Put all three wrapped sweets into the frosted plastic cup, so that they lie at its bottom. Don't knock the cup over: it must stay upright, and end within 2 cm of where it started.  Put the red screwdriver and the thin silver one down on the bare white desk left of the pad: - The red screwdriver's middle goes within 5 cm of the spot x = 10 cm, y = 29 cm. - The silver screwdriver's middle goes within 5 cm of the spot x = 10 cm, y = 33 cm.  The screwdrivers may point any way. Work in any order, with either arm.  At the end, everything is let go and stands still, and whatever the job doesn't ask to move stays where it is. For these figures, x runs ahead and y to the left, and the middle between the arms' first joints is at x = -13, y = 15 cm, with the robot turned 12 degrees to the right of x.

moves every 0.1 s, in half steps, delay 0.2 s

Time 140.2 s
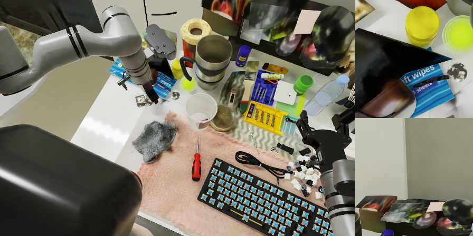C566 R579630310511526596599501488065e526621205 L482675344509599509559502419021e427593316

L556424458516522501490
L566428458516524501490
L584446470517526503490
L597462481518526502490
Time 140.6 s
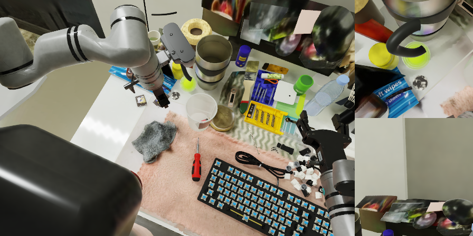C566 R579630310511526596599501488065e526621205 L492659335510598518546511412021e433589316

L602486492516524501490
L602504499514522502490
L568530499510512500490
L534548493504506499490
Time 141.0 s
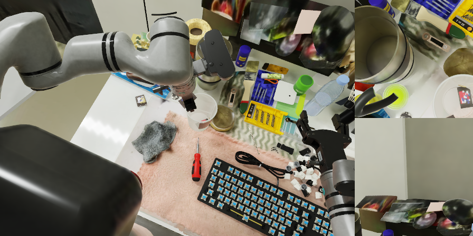C566 R579630310511526596599501488065e526621205 L510654333511596527530522407021e448582311

L508548497
L503534498
L502528499e500500500
L497528500e500498503
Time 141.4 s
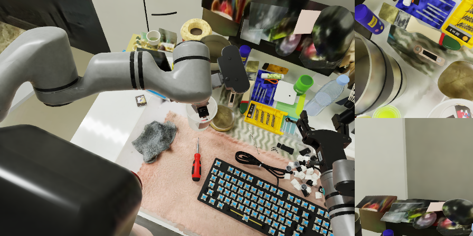C566 R579630310511526596599501488065e526621205 L517662333513595529526525407021e455582305

L500516500
L501508502
L500504500500500500514
L500502500500500500505
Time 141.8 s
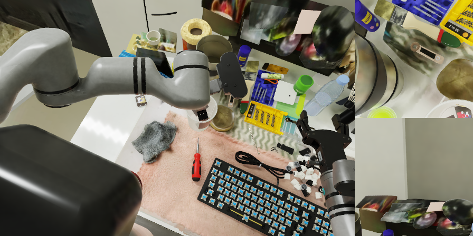C566 R579630310511526596599501488065e526621205 L517666333513595530526526407021e455583305

hold
Le499492506
Le499492506
L501496502
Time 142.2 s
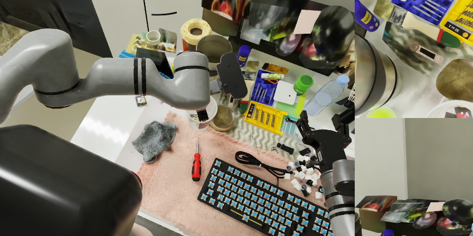C566 R579630310511526596599501488065e526621205 L517667332513595529526526407026e455583304

hold
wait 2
L500472500
L500444500
L485434503499490498500
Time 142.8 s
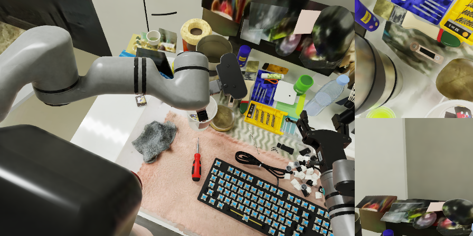C566 R579630310511526596599501488065e526621205 L517666332512595529526525407026e455581305

L468436503498480497500
L453462504495468496517
L445484505492458496517
L441498503492456496511
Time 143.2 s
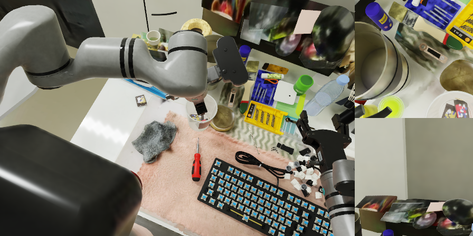C566 R579630310511526596599501488065e526621205 L514654332511595529536523410028e452577310

L441502503494456495500
L443508506492456496500
L445510509492456496500e468508518
L448514513492456496500e466510517
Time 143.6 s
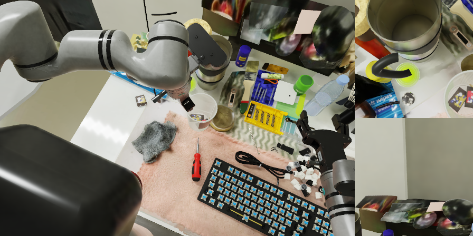C566 R579630310511526596599501488065e526621205 L502653332506596527564517425041e445579314

L446518514492456496500
L446524521492454496500
L446526524492456496500
L446530528494456495500
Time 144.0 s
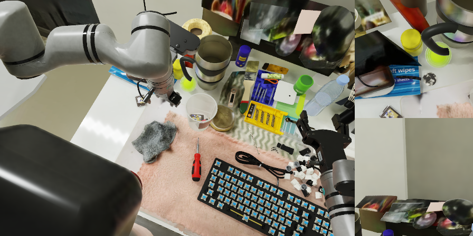C566 R579630310511526596599501488065e526621205 L492656334502597523586510450041e439582317

L449534531494454495500
L448540534492454496500
L448542537492454496500
L453544534491454494500
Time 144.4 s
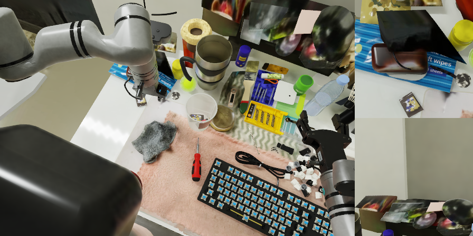C566 R579630310511526596599501488065e526621205 L482662340499598518598505480041e431587318

L458544530491454494500
L469552522495466496500
L480560517496476498500
L492554506497488500500
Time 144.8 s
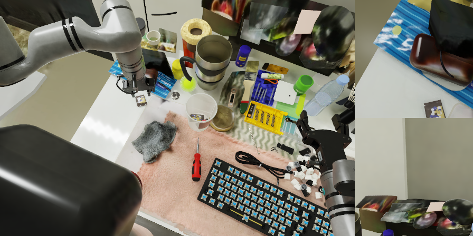C566 R579630310511526596599501488065e526621205 L473671346498599512599501512041e426590318

L498544501
L502524496
L499508498
hold
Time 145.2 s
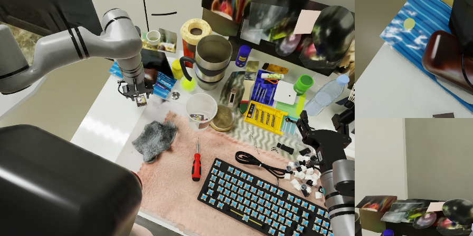C566 R579630310511526596599501488065e526621205 L472680348498599511598500519041e427593316

hold
L497512500
L497518500
L498518497
L499516498
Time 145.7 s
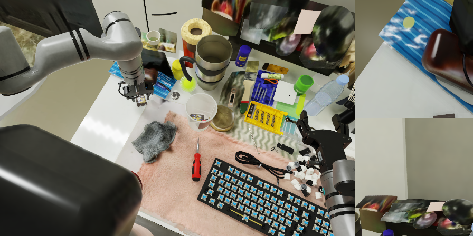C566 R579630310511526596599501488065e526621205 L472681348498599511598500519041e427594316

L499516498
L499516498
L499512498
L499508498500500500489
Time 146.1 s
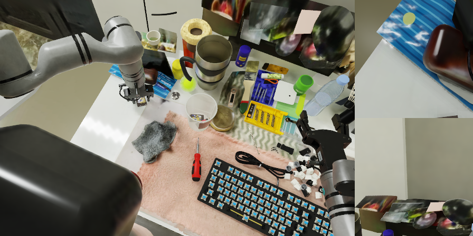C566 R579630310511526596599501488065e526621205 L472684348498599511598500519041e428595315

L499506498500500500489
L497506500500500500462
L497506500500500500467
L497506500500500500480
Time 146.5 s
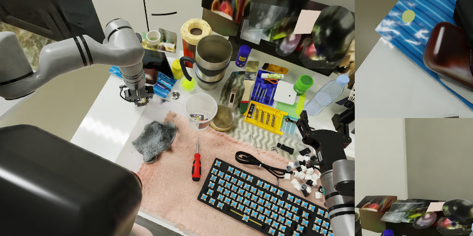C566 R579630310511526596599501488065e526621205 L472686348498599511598500519026e428595314

L497504500500500500484
L497504500498500501484
L496504498498500501484
L498504497
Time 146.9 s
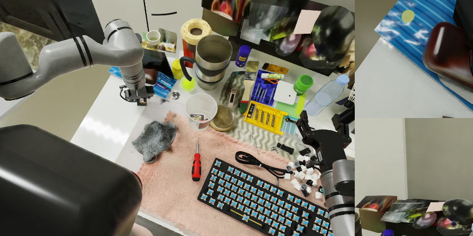C566 R579630310511526596599501488065e526621205 L472686348498599511598500519017e428595314

L498504497
L496504498
L496504498
L501478494
L504452492500502500490
L521438485503522498490
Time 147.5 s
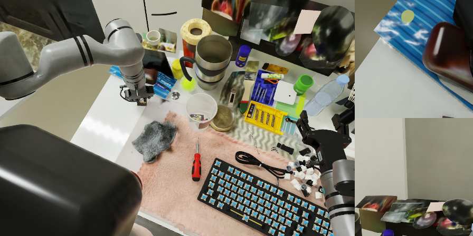C566 R579630310511526596599501488065e526621205 L472685348498599510598500519017e428595315

L536436475506540498490
L545438466504544499490
L546438468506544498490
L551438464505546497490
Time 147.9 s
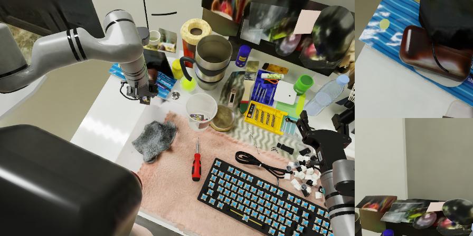C566 R579630310511526596599501488065e526621205 L477673343501599513600499500017e427592317

L552438463505546497490
L557442467506544498490
L561450472506546498490
L566460475505546497490
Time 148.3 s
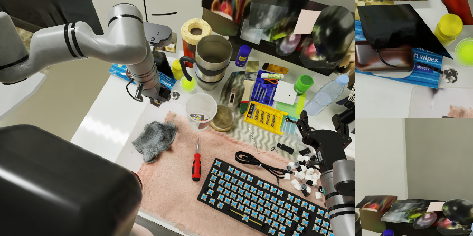C566 R579630310511526596599501488065e526621205 L488661336507599515594498467017e430587318

L568470479505544497490
L572482488505544497490
L577490492505544497490
L579502493506544498490
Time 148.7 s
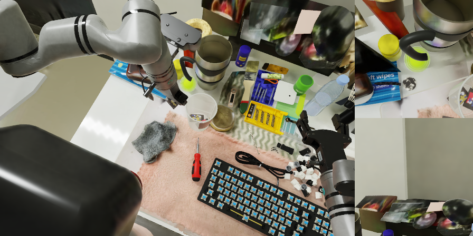C566 R579630310511526596599501488065e526621205 L501654332514598515578498437017e438582318

L580508492505544497490
L554530493502526499490
L530548494500510500490
L510548493
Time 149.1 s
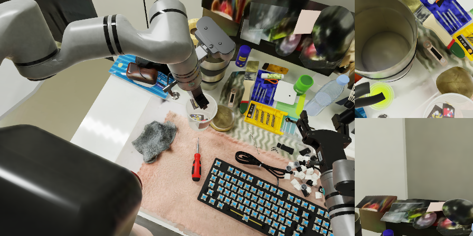C566 R579630310511526596599501488065e526621205 L516655332520597513555500416017e447578313

L504536495
L500532500
L497530500
L499520498
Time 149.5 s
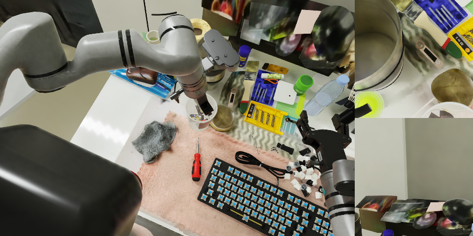C566 R579630310511526596599501488065e526621205 L519663331521597513552500415017e450581310

L499512498
L500506500500500500514
L498504501
L497504500
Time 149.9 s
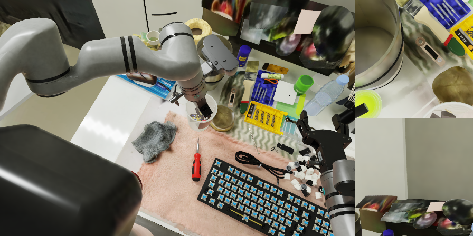C566 R579630310511526596599501488065e526621205 L519666331521597513552500415017e451582309

L497502500500500500493
L500502500500500500491
L498502501500498500494
hold
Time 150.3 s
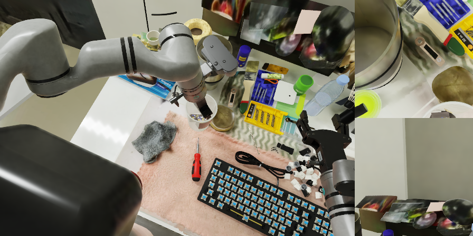C566 R579630310511526596599501488065e526621205 L519667331521597513552500415024e450582309

hold
hold
R493512500490496500460 L500476500
R487524499479494498460 L500452500
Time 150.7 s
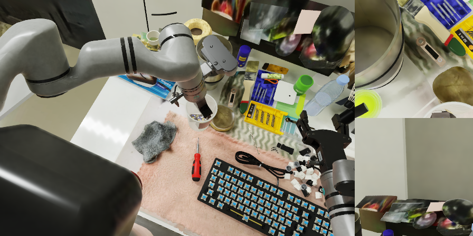C566 R579630310511526596599501488065e526621205 L519667331521597513553500415021e450582309

R481534501467490494469 L480432502
R477542499459486494488e577476487 L455426502502498496500
R477542499457484494500e586470498 L422456511505496494500
R482542496456486490500 L400486514505494494500
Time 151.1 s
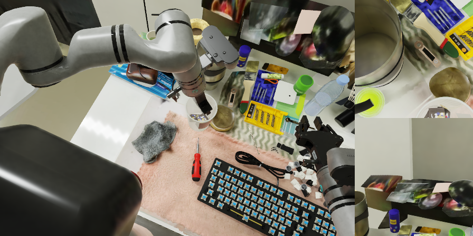C566 R575636310507543590600500493023e533620205 L516656329522597513552500415021e446580313

R477546499457486491500 L389500520505492497500
R473552500457486494500 L393496529505492494500
R474554501457486494500 L396492537505492494500
R475552503458484493500 L396490544504492495500
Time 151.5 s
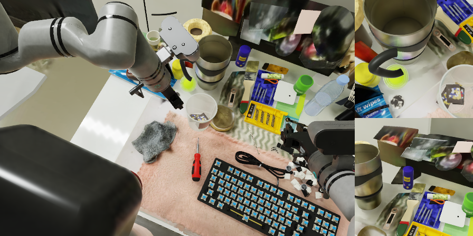C566 R570646309500569572600497503022e548614210 L498652331526595517555500416021e426584321

R478548503459486494500 L403486549505492494500
R478546503458488496500 L404486551505492494500
R480542507458486496500 L405486550504494495500
R483538507458486496500 L405484550504494495500
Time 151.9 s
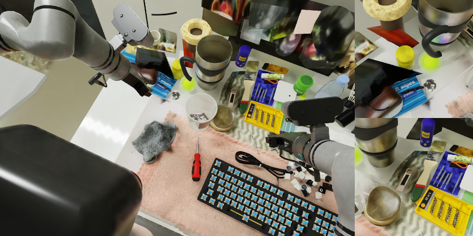C566 R565657309497586550599496513022e556610222 L481649339530593521558500419021e406586322

R485542510465488495500 L422486543504494495500e425502470
R483548514470488496500 L437492532502494496500e443504472
R483562522484494499500 L468498513
R485570530 L488500504
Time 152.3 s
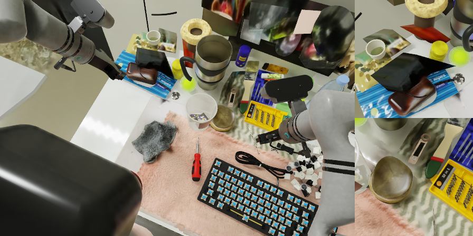C566 R561668310496598519597500523022e558602243 L462646349533591526561500421021e386585317

R492558516
R493538507
R496518505
R496506501
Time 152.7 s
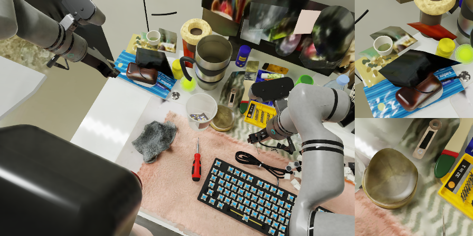C566 R559680313496599515597500524022e554602249 L459646350533591526562500421021e383585316

hold
hold
hold
hold
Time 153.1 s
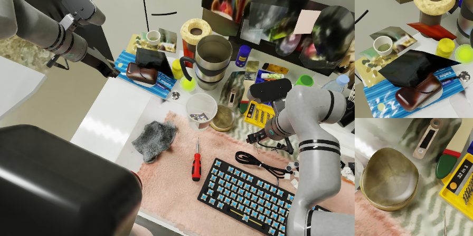C566 R559682314496599515597500524022e553602250 L459646350533591526562500421021e383585316

R500508500
R500512500
R500514500
R500514500
R500512500
R500510500
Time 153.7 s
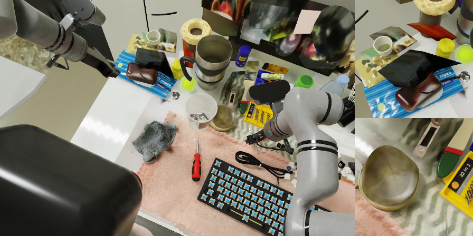C566 R559684314496599515597500525022e553602250 L459646350533591526562500421021e383585316

R500508500
R500508500
R500510500
R500500500
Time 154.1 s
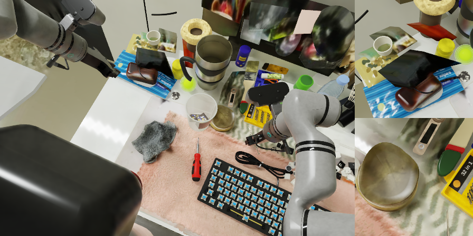C566 R559686314496599515597500525021e552603250 L459646350533591526562500421021e383585316

R500500500
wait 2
R500502500
R500504500
R500506500500500500493
R500508500500500500493
R499508498500500500483
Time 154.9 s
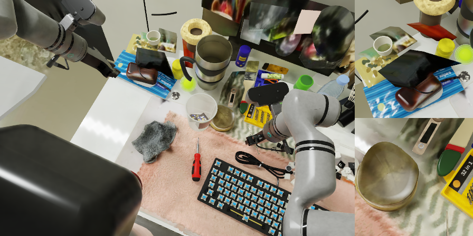C566 R559686314496599515597500525019e552603250 L459646350533591526562500421021e383585316

R499506496500500500486
R500502497500500500495
hold
hold
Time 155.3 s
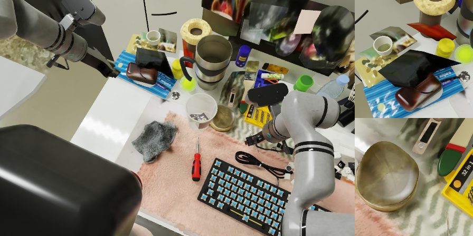C566 R559687314496599516597500525003e552603250 L459646350533591526562500421021e383585316

hold
R497474490
R496446483
R478426469501488502498
R458420454505478504498
R427442456505476504498
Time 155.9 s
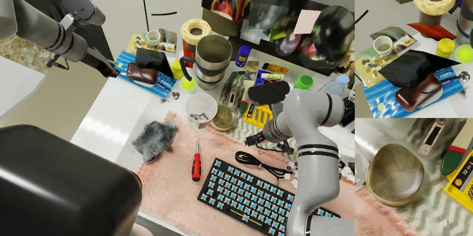C566 R557680312495599516596500527003e553604247 L459646350533591526562500421021e383585316

R410466466505476504498
R388486481503474505498
R386496488503478505498
R382500493503476505498
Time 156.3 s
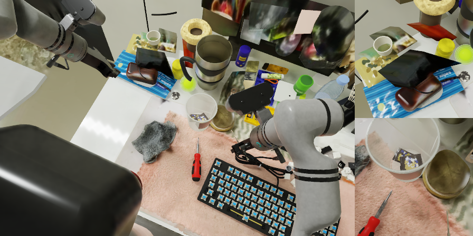C566 R544669305491598518591501542003e554606241 L459646350533591526562500421021e383585316

R383502494503476505498
R383500497506476505498
R382500496506476505498
R382500496506476505498e477500523
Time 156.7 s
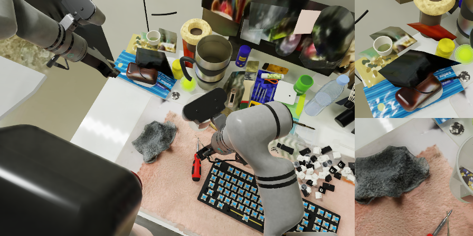C566 R518669302484597518581503558003e546611243 L459646350533591526562500421021e383585316

R381498498506476505498e482492530
R387498499505474504498
R386498498505474504498
R382498496506476505498
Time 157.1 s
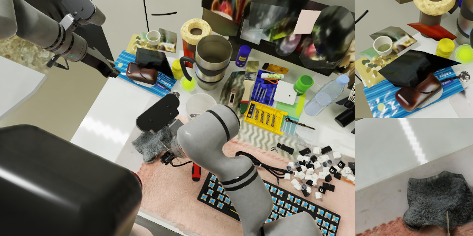C566 R494670301478596518570503572003e540612247 L459646350533591526562500421021e383585316

R379500495505476507498e467484543
R379500495505476507498e467474550
R386498498505476504498
R384504499505476504498
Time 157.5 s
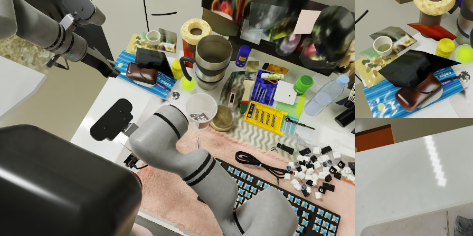C566 R470670300472594516556502583003e531610254 L459646350533591526562500421021e383585316

R380510499506474505498
R396528512505484504498
R410544525503492500498e442410573
R440540523e446424555
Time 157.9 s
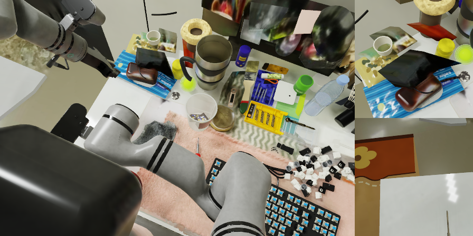C566 R447673299466593514542501591003e521603265 L459646350533591526562500421021e383585316

R466524521
R488522511
R493520505
R494512499500500500514
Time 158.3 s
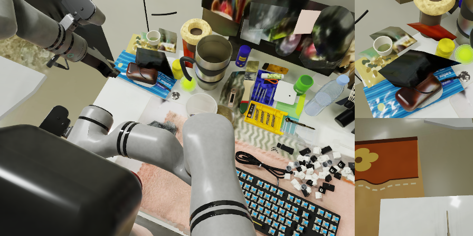C566 R436681303466593514540500592003e512590274 L459646350533591526562500421021e383585316

R497502500500500500512
R497498500501500502509
Re499490506
Re499490506
